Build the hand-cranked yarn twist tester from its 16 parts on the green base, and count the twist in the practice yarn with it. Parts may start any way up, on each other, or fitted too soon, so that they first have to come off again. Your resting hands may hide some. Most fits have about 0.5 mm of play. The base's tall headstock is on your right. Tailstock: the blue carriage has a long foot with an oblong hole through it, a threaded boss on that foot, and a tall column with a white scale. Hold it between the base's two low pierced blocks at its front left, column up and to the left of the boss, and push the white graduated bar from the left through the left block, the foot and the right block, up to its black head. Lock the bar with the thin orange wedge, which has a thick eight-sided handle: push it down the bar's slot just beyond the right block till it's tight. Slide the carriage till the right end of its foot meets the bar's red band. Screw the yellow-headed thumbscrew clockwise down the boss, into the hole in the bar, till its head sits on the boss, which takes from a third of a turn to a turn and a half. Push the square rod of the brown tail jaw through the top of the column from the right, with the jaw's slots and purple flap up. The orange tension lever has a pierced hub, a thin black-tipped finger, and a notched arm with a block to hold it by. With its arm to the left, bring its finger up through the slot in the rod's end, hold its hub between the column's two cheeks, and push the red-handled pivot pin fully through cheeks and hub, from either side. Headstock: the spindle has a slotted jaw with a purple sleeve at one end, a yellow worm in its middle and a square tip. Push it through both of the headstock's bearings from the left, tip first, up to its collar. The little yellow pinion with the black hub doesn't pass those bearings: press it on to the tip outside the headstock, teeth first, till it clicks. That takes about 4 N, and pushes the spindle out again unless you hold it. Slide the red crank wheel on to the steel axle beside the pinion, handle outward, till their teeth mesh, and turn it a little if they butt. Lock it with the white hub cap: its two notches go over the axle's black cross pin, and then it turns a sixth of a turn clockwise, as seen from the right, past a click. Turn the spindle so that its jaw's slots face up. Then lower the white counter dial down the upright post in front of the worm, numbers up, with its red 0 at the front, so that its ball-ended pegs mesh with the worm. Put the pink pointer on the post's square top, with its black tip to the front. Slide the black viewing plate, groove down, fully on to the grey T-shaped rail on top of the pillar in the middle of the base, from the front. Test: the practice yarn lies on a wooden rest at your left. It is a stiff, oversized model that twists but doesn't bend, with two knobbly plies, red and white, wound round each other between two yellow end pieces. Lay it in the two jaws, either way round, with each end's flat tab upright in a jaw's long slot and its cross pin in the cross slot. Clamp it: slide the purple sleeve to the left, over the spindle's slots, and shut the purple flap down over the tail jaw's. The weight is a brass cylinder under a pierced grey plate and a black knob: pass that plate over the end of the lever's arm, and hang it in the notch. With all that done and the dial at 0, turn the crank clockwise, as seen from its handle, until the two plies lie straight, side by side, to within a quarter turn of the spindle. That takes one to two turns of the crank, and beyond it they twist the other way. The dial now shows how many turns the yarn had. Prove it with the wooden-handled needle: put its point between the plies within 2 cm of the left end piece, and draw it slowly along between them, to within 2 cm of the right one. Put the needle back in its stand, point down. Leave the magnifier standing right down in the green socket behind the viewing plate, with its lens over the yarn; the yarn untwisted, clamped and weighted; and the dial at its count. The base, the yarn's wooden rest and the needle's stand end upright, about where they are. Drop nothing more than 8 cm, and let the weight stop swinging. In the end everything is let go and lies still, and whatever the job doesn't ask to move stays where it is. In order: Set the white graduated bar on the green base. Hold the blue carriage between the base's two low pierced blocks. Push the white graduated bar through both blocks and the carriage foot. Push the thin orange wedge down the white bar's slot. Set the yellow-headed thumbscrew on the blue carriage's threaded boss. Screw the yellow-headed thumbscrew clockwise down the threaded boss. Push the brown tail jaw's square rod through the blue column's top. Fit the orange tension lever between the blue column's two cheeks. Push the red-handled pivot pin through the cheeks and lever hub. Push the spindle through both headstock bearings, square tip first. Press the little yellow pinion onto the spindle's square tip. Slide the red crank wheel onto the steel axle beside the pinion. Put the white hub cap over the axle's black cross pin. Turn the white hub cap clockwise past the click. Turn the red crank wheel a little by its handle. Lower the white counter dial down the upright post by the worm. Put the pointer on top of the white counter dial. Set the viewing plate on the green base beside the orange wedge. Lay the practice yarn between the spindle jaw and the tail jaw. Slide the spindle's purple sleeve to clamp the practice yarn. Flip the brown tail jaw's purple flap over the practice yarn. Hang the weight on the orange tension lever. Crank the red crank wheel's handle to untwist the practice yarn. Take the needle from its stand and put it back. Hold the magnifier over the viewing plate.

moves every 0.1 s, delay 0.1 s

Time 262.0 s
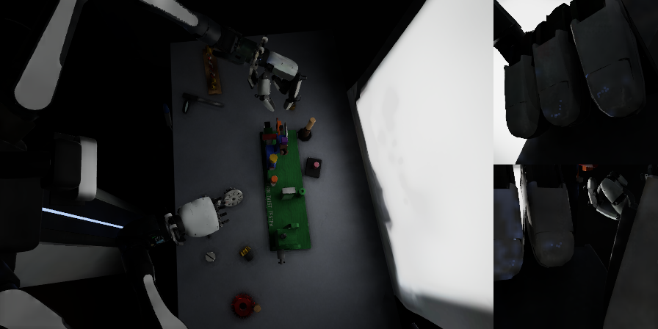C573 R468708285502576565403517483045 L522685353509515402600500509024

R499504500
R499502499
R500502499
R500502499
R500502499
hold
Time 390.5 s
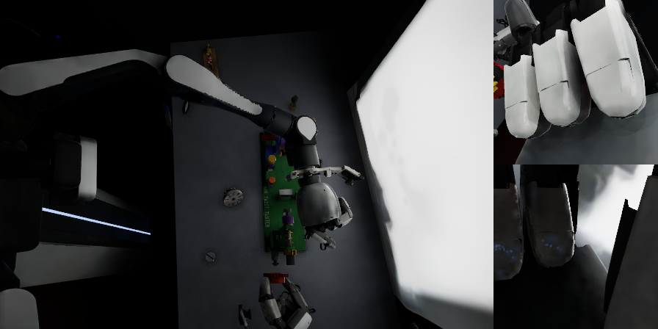C573 R517695235497501600417444498043 L550678270508594467495467406092

hold
hold
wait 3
R500500500501499503490
R499500501502498506490
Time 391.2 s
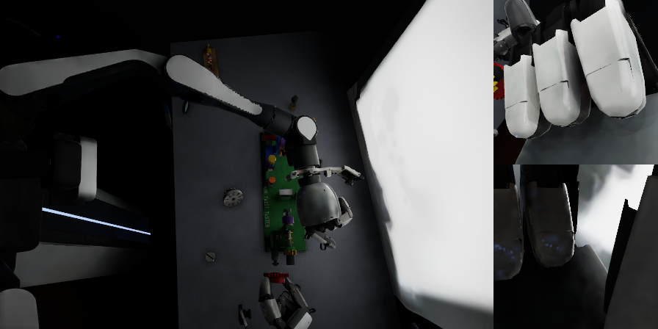C573 R516694236497500600418443498043 L550678270508594467495467406092

R502501501502499505490
R504501501502500504490
R502502504
R502503506
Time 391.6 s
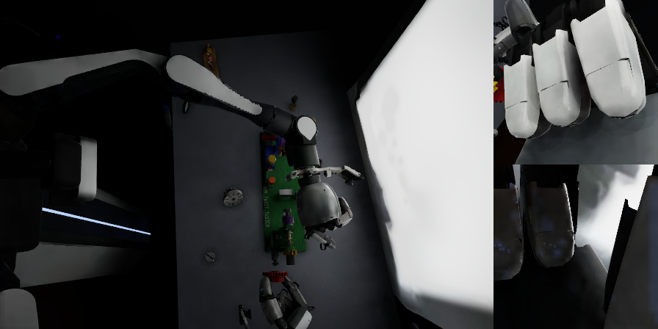C573 R516694236495497600422438494043 L550678270508594467495467406092

R500502506
R500501504
R500501501
hold
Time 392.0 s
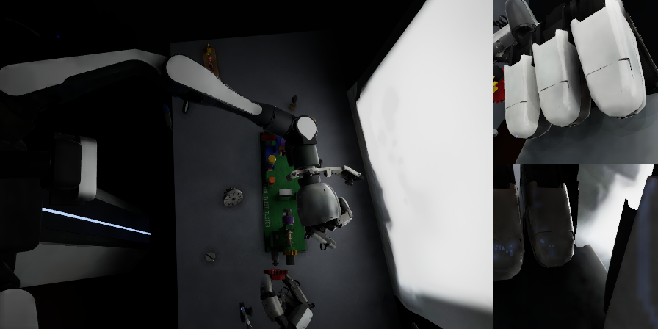C573 R517694237495497600422438494043 L550678270508594467495467406092

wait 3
R499502502
R499503504
R499502503
R499501503
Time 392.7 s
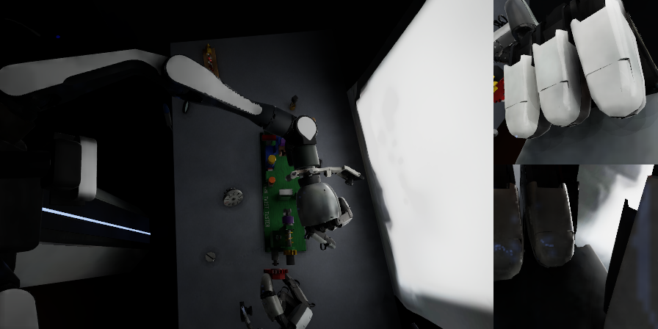C573 R517695238496497600422438495043 L550678270508594467495467406092

hold
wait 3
R499500503
R499500505
R499499507
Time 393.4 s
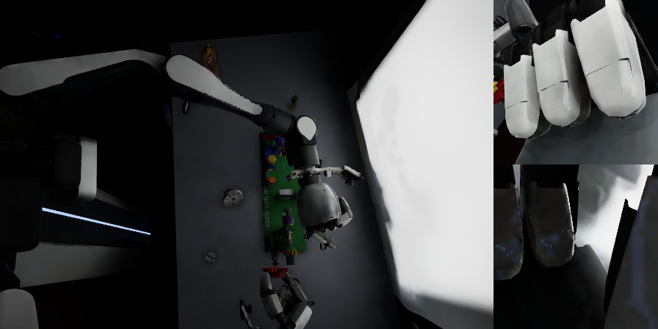C573 R516695239495497600422438495043 L550678270508594467495467406092

R500499507
R500499508
R500499508
R499499506
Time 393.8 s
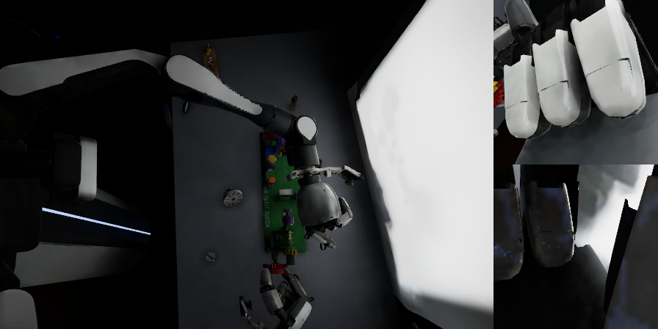C573 R516695241495497600422438495043 L550678270508594467495467406092

R499500506
R500500507
R500500507
R500500508
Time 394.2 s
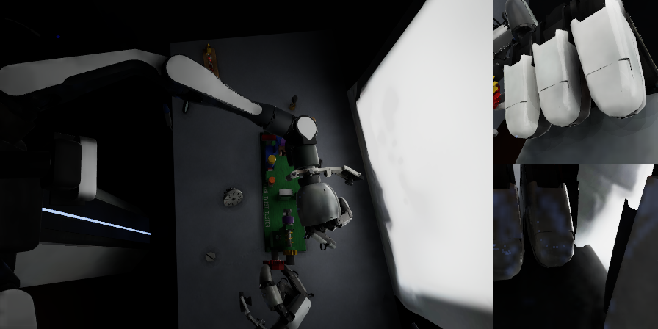C573 R516695243496497600422438495043 L550678270508594467495467406092

R499500508
R499499508
R499500508
R499500509
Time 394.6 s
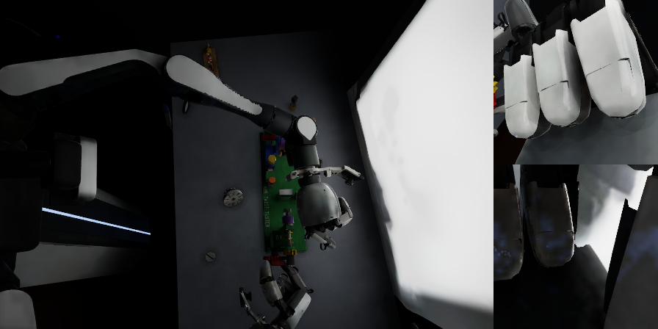C573 R516695246496497600422438495043 L550678270508594467495467406092

R499500508
R499500508
R499500509
R500500500
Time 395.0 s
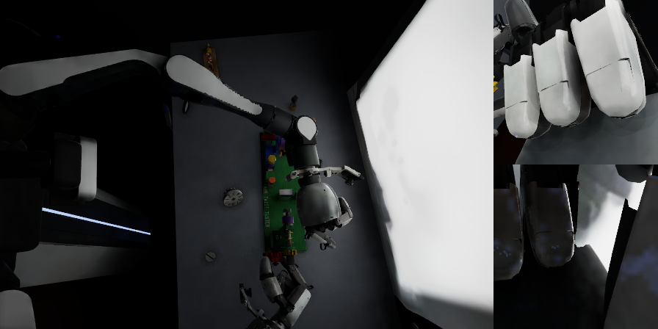C573 R516695248495498600422438495043 L550678270508594467495467406092

R500500500500500500490
hold
hold
hold
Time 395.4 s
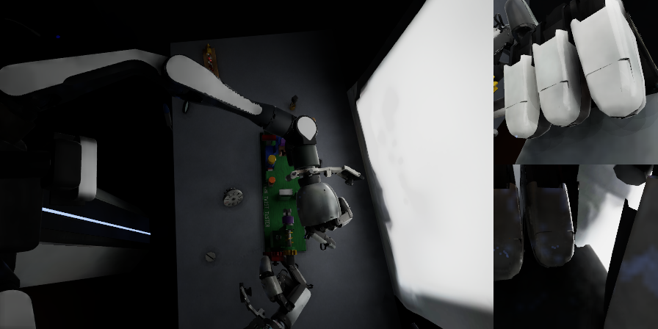C573 R516695248495498600422438495043 L550678270508594467495467406092

hold
R500500500500500501490
R501500500501500502490
R501500501501500506490
R500501502500500510490
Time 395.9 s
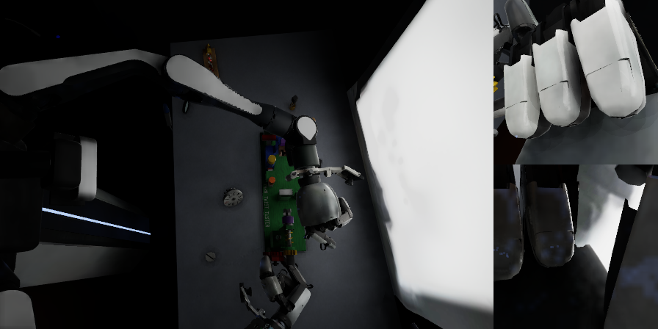C573 R516695248496497600424436495043 L550678270508594467495467406092

R501500504500500503490
R501500505500500495490
R499500507501500491490
R498500505502501489490
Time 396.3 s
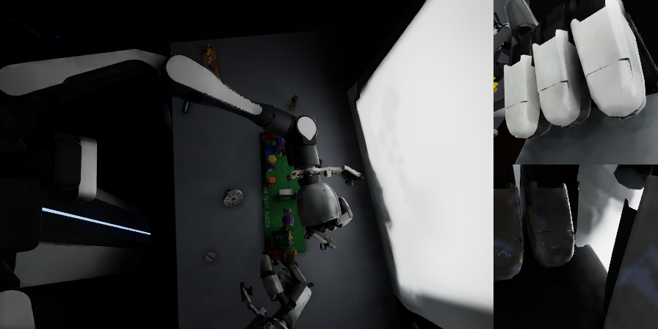C573 R516695249494499600422437494043 L550678270508594467495467406092

R496500504503500495490
R496500503503500502490
R497500502501500509490
R498499502500500514490
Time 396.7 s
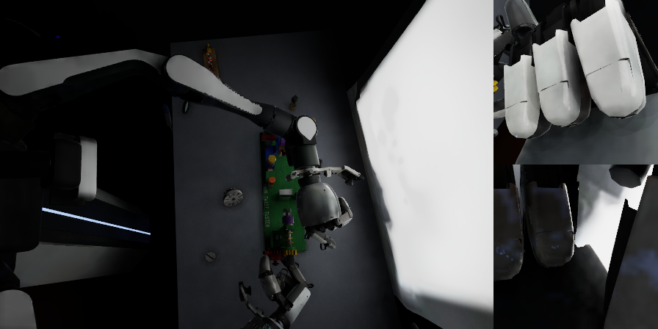C573 R516695249496497600420440495043 L550678270508594467495467406092

R499499504500499510490
R500498506500498504490
R501498507501499495490
R501498507502499488490
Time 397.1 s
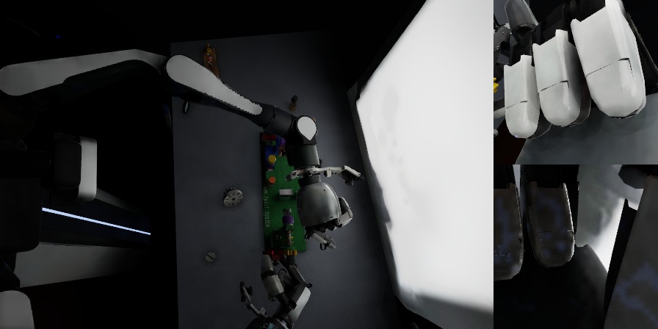C573 R516695249495499600426433496043 L550678270508594467495467406092

R499499506503501491490
R498500506503500493490
R498500505503500502490
R498500504503500510490
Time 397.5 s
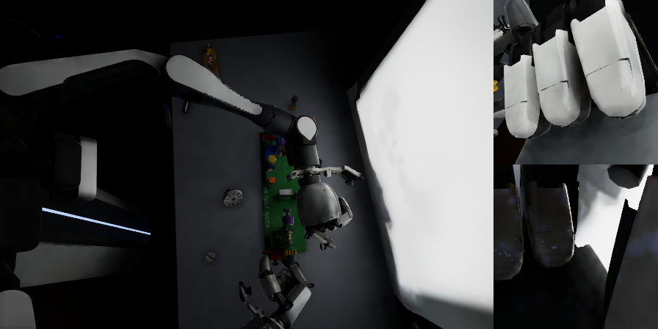C573 R516695249494499600418443495043 L550678270508594467495467406092

R500500503501500507490
R500499503
R499500504
R499500503
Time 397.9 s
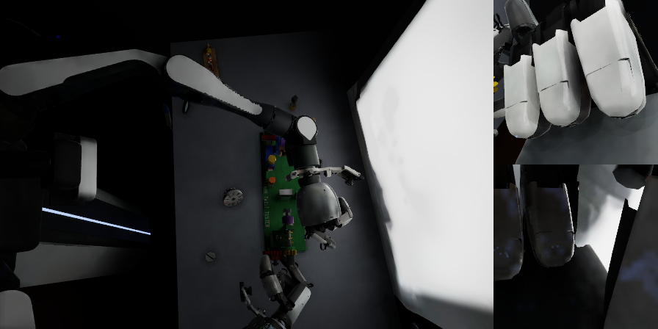C573 R516695249495498600422438495043 L550678270508594467495467406092

R499500503
R499500503
R500500500500500500490
hold
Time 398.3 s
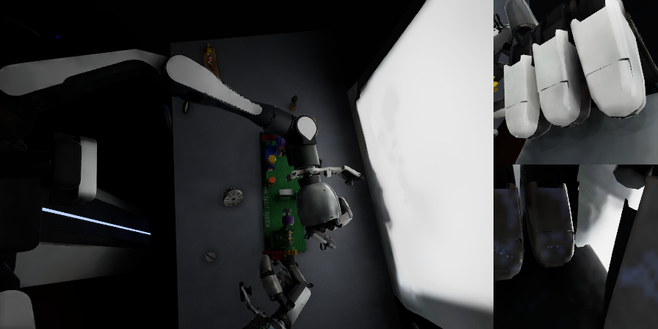C573 R516695249495498600422437495043 L550678270508594467495467406092

hold
hold
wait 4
R500500500500500500523
R500500500500500500523
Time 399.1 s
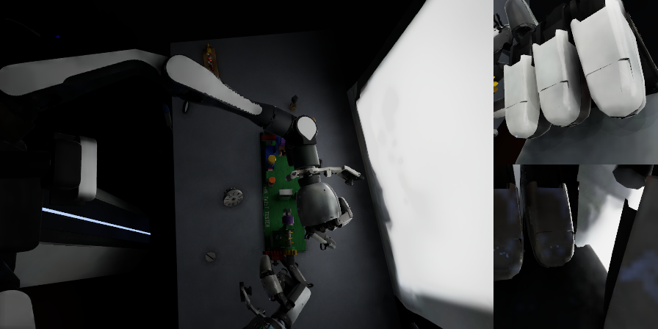C573 R516695249495498600422438495043 L550678270508594467495467406092

R500500500500500500519
R499500500500500500511
R499501499499500500508
R500501498499500500506
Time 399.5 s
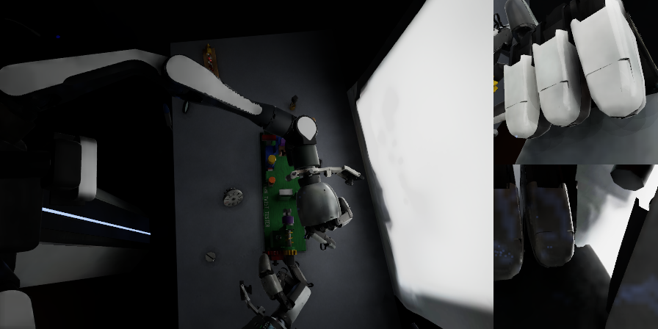C573 R516695249496497600422437495054 L550678270508594467495467406092

R500500498500500500505
hold
hold
hold
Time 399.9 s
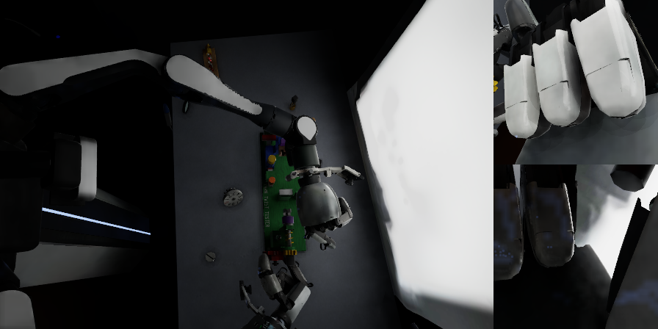C573 R516695249496497600423437495055 L550678270508594467495467406092

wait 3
R500500486
R500500472
R498486470498497496489
R496472472495496492489
R482459482493492489493
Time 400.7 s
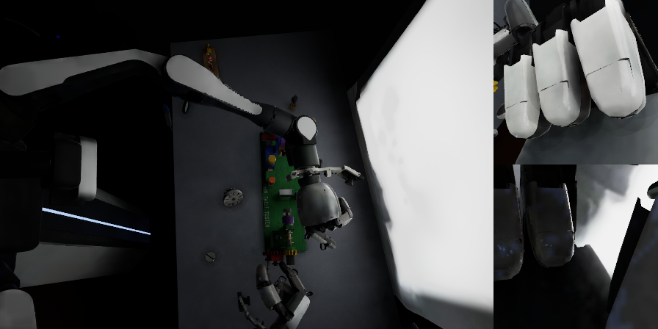C573 R515692243492497600421439492054 L550678270508594467495467406092

R466454493490487487500
R448471499485481490500
R438490500481478493500
R438506498479478495500
